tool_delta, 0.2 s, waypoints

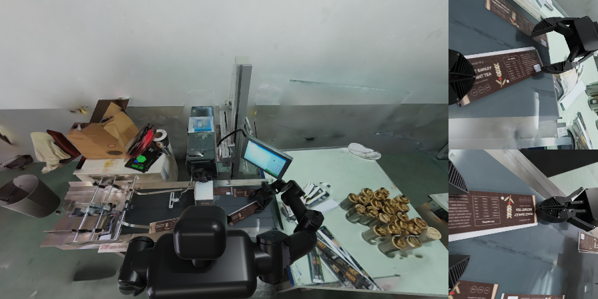R 199 1143 514, -71 64 -31, -39 2 92, 73. L 49 1153 421, 77 53 35, 22 30 -93, 0. Camera 1174, 1 76 65, 100 -2 0

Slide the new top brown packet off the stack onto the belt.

R499478530507499494501 L504499498501500499501
